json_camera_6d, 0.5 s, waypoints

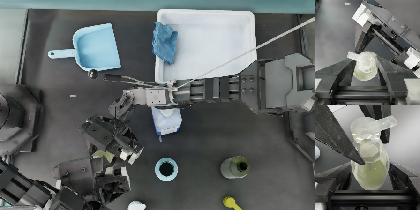R -145 144 727, -44 81 40, -83 -53 17, 50. L -146 133 668, -13 -50 85, 98 -19 3, 30. Camera 803, -1 -26 -97
{"right": {"position": [-0.145, 0.144, 0.727], "rotation": [-0.344, 0.257, -0.903, -0.831, -0.530, 0.166], "gripper": 0.050}, "left": {"position": [-0.146, 0.133, 0.668], "rotation": [-0.148, -0.842, -0.519, 0.981, -0.193, 0.032], "gripper": 0.030}}

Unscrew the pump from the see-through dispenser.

{"right": {"position": [-0.145, 0.145, 0.726], "rotation": [-0.343, 0.259, -0.903, -0.833, -0.527, 0.165], "gripper": 0.036}, "left": {"position": [-0.149, 0.130, 0.646], "rotation": [-0.178, -0.839, -0.514, 0.965, -0.250, 0.073], "gripper": 0.014}}
